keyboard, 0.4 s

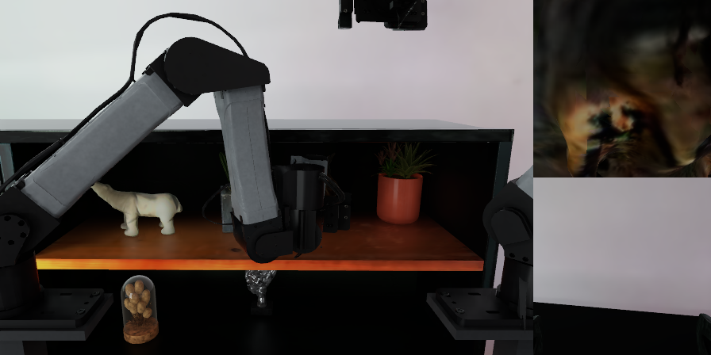R 180 -117 725, -12 22 97, 99 1 12, 98. L 88 209 719, 19 0 98, 98 -1 -19, 97. Camera 494, 0 22 98, 100 0 0

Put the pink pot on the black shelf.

L> a4 r1 s16 q1
